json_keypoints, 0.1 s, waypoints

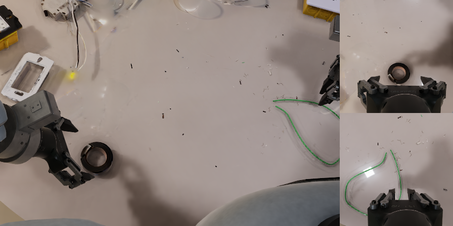R 418 -311 35, 0 1 -100, 94 -33 0, 29. L 284 213 64, 16 -51 -85, -95 -30 0, 97. Camera -17 204 868, 42 -17 -89, -8 -98 15
{"right": {"points": [417.5, -311.5, 155.3, 394.8, -302.7, 35.3, 440.7, -318.8, 35.2]}, "left": {"points": [265.2, 274.2, 165.2, 228.6, 195.8, 63.7, 339.7, 230.9, 63.4]}}

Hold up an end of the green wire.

{"right": {"points": [418.0, -311.7, 147.9, 395.6, -303.1, 27.9, 440.4, -319.0, 27.8]}, "left": {"points": [264.8, 274.5, 165.0, 229.6, 195.6, 63.6, 339.3, 231.3, 63.4]}}
